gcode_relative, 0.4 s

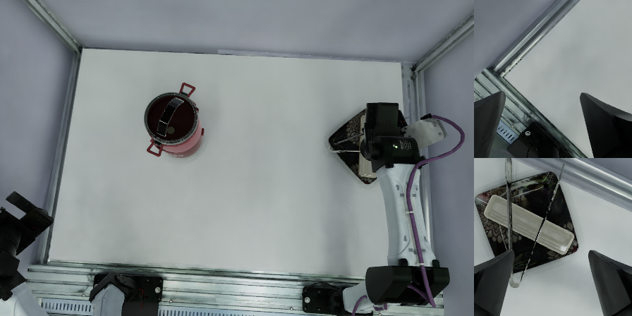R 415 -385 193, 26 -66 -71, -92 -40 3, 89. L 171 487 256, 45 45 -77, 72 -70 1, 89. Camera 197 -1 1009, 21 1 -98, 6 -100 0

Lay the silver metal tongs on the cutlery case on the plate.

T1 G91 G1 X-0.2 Y0.4 Z0.9 A0.0 B0.0 C0.0 S90.4
T2 G91 G1 X0.0 Y0.0 Z0.0 A0.0 B0.0 C0.0 S90.1
